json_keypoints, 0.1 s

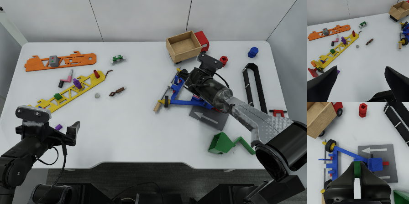R 379 -161 148, 44 -24 -87, -50 -87 -1, 6. L 195 272 258, 70 -11 -71, -19 -98 -3, 90. Camera 2 -3 847, 40 2 -92, 1 -100 -2
{"right": {"points": [326.1, -132.4, 252.0, 385.1, -149.8, 148.1, 372.2, -172.5, 147.8]}, "left": {"points": [111.7, 284.8, 343.7, 185.0, 218.0, 256.7, 205.4, 325.7, 260.3]}}

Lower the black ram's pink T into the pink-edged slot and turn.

{"right": {"points": [324.9, -135.2, 252.4, 382.2, -153.4, 148.1, 372.9, -171.2, 148.0]}, "left": {"points": [111.7, 284.9, 343.6, 184.9, 218.0, 256.7, 205.4, 325.6, 260.3]}}
